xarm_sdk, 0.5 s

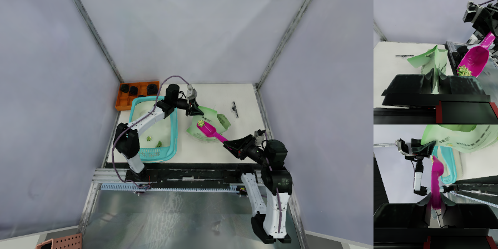R 89 -171 335, 70 65 -30, -21 -22 -95, 20. L 300 -66 283, -14 -98 -13, -98 12 14, 10. Camera -162 -7 970, 49 3 -87, 2 -100 -3
right.set_servo_cartesian([89.5, -170.6, 334.8, -107.7, -1.4, -46.7])
right.set_gripper_position(197)
left.set_servo_cartesian([299.8, -66.4, 282.6, 132.4, -78.9, -50.0])
left.set_gripper_position(95)

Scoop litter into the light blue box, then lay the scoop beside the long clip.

right.set_servo_cartesian([132.2, -71.9, 318.5, -108.5, -1.5, -31.3])
right.set_gripper_position(0)
left.set_servo_cartesian([305.7, -65.3, 277.8, 138.9, -79.0, -54.9])
left.set_gripper_position(4)
